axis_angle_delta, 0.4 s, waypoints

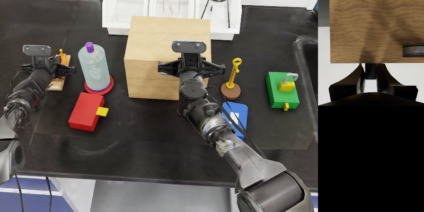R 612 -63 196, 95 -1 -32, 1 100 0, 15. L 705 373 49, 92 0 -40, 0 100 0, 0. Camera 17 -17 816, 56 4 -82, 7 -100 0

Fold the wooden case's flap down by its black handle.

right position: -4.5 0.0 -0.5; rotation: -0.01 1.00 0.03 4.9; gripper: 1.2
left position: 0.0 0.0 0.0; rotation: 0.79 -0.41 0.46 0.1
